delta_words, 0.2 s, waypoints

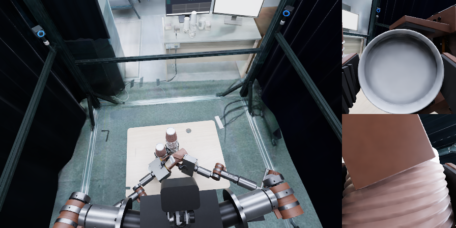R -5 1242 418, -89 9 44, 8 -94 34, 65. L -26 1243 414, 81 -14 58, 54 -24 -81, 61. Camera 1514, -2 85 53, 100 3 0

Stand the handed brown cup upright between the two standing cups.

R away 1 tipleft 1 close 3 L up 1 tipaway 0 open 11
